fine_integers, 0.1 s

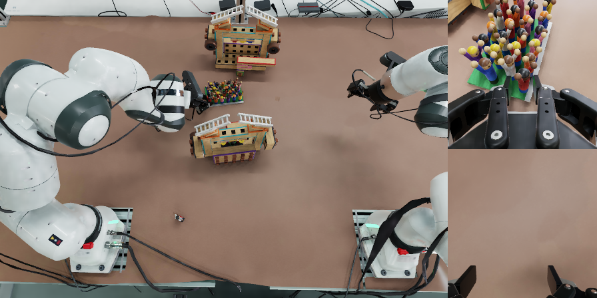R 419 -410 202, 25 5 -97, -49 -86 -17, 88. L 515 136 32, 31 -65 -70, -90 -43 0, 31. Camera -49 58 1044, 33 1 -95, 1 -100 -1
41924,-40999,20150,-29012,7952,-3532,8837,51499,13576,3186,21660,-13718,9217,3100

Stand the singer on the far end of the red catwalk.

41918,-40998,20147,-29012,7954,-3527,8840,50982,14283,3842,21641,-13775,9170,3104
